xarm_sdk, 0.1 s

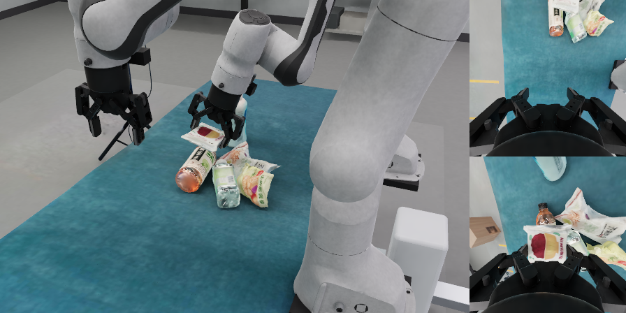R 380 -35 126, 34 5 -94, -94 10 -34, 79. L 439 254 262, 1 -3 -100, -100 -2 -1, 85. Camera -52 902 689, 31 -80 -52, -93 -36 0
right.set_servo_cartesian([379.7, -35.1, 126.4, -160.2, 4.4, -94.5])
right.set_gripper_position(790)
left.set_servo_cartesian([439.4, 254.2, 262.4, -179.2, -1.5, -88.8])
left.set_gripper_position(850)

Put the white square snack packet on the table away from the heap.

right.set_servo_cartesian([376.7, -25.9, 126.5, -160.6, 4.2, -93.1])
